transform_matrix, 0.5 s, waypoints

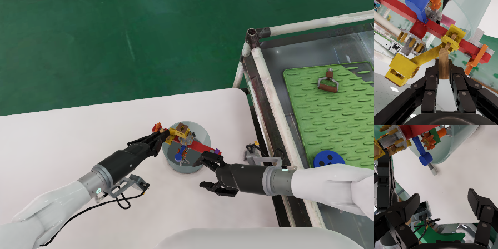R 447 -33 188, 23 71 -66, -64 -41 -66, 70. L 575 71 182, 68 -60 -43, 35 77 -53, 13. Camera 235 -3 1037, 40 1 -92, 2 -100 0
right matrix: 0.737 -0.636 0.229 0.447 -0.572 -0.407 0.712 -0.033 -0.359 -0.656 -0.663 0.188; gripper: 0.070
left matrix: -0.650 0.346 0.677 0.575 -0.209 0.775 -0.597 0.071 -0.731 -0.529 -0.431 0.182; gripper: 0.013

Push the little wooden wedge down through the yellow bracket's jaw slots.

right matrix: 0.738 -0.635 0.229 0.447 -0.572 -0.407 0.712 -0.033 -0.359 -0.656 -0.664 0.188
left matrix: -0.652 0.347 0.674 0.574 -0.206 0.775 -0.598 0.071 -0.730 -0.529 -0.434 0.168; gripper: 0.000
